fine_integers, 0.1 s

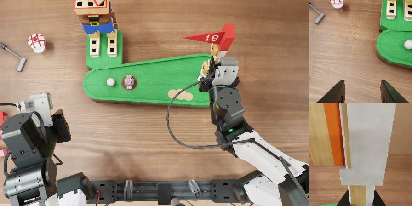R 372 -153 201, 99 0 -11, -1 -100 -2, 16. L 207 299 218, 73 13 -67, 17 -99 -1, 38. Camera 32 22 907, 28 1 -96, -1 -100 -1
37176,-15279,20096,-23336,320,-20834,1570,20725,29946,21828,-27963,-2333,-12311,3821

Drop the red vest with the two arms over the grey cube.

37292,-15134,18945,-23509,532,-20996,0,20722,29945,21814,-27959,-2342,-12293,3834
